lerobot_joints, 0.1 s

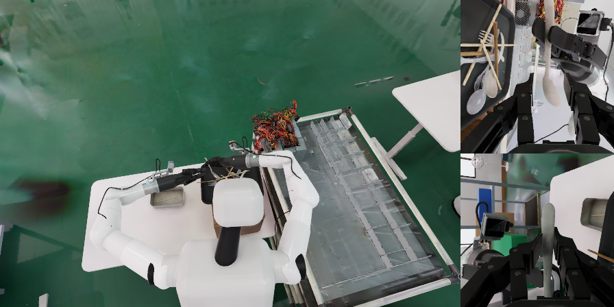R joints 98 -66 -61 41 -50 -69 90, 540 93 439, 19 91 -36, 10 -39 -92, 12. L joints -88 32 81 -49 7 76 -77, 482 112 452, 37 -91 -17, 14 -13 98, 33. Camera -107 -27 1581, 52 0 -85, -3 -100 -2
{"right_j1.pos": 97.9, "right_j2.pos": -65.9, "right_j3.pos": -60.9, "right_j4.pos": 40.8, "right_j5.pos": -50.0, "right_j6.pos": -68.5, "right_j7.pos": 90.4, "right_grip.pos": 12, "left_j1.pos": -87.8, "left_j2.pos": 31.5, "left_j3.pos": 80.8, "left_j4.pos": -49.1, "left_j5.pos": 7.2, "left_j6.pos": 75.9, "left_j7.pos": -77.0, "left_grip.pos": 34}

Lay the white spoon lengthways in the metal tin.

{"right_j1.pos": 97.9, "right_j2.pos": -65.9, "right_j3.pos": -60.9, "right_j4.pos": 40.8, "right_j5.pos": -50.0, "right_j6.pos": -68.5, "right_j7.pos": 90.4, "right_grip.pos": 0, "left_j1.pos": -87.5, "left_j2.pos": 33.9, "left_j3.pos": 80.8, "left_j4.pos": -51.3, "left_j5.pos": 7.3, "left_j6.pos": 71.8, "left_j7.pos": -76.6, "left_grip.pos": 34}
